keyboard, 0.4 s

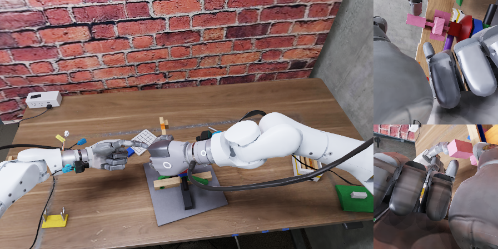R -64 617 423, -22 52 83, 97 6 22, 27, tips -57 -147 230, -54 -180 230, -26 -147 133, -5 -150 127, 11 -158 120. L -143 619 436, 88 -27 -38, 43 80 42, 56, tips -80 136 218, -79 203 218, -34 149 119, -14 153 120, 4 157 115. Camera 873, 0 76 65, 100 0 0

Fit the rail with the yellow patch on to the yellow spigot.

R> d2 r8 s6 z3 L> z2
